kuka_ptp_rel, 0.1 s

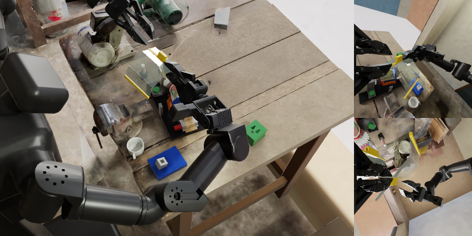R joints -62 -23 58 -53 -16 -67 44, 476 67 299, -11 99 4, 40 0 92, 4. L joints -81 80 -63 -116 33 -3 -57, 455 161 348, 32 -75 -58, -71 22 -67, 25. Camera 103 -640 1211, 27 47 -84, 87 -49 0

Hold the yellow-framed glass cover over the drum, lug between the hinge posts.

R: GRIP(0.0)
L: PTP_REL {A1 -2.26, A2 -3.08, A3 0.01, A4 0.88, A5 -0.52, A6 5.42, A7 -4.20}
L: GRIP(25.2)
